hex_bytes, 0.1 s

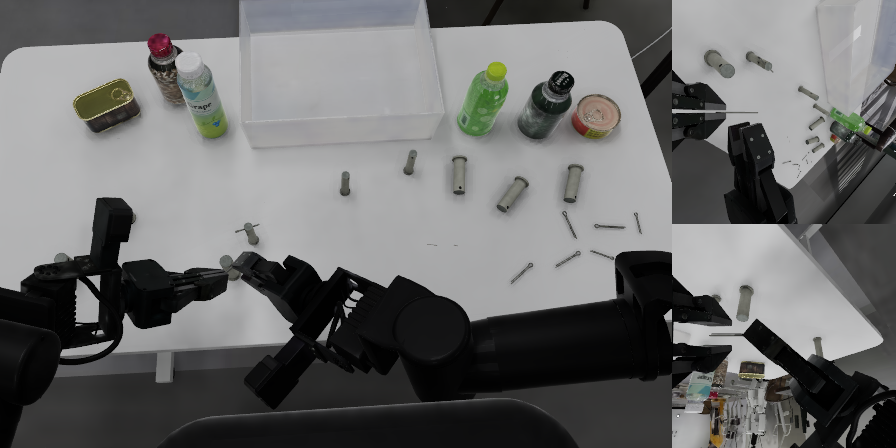R -118 715 223, -73 48 48, -35 -87 35, 22. L -166 731 210, 77 55 31, 61 -49 -62, 3. Camera 846, 0 93 38, 100 0 0

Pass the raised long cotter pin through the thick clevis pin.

80D7DE7EC7ED7E08CFCB3800800800800800800FFF
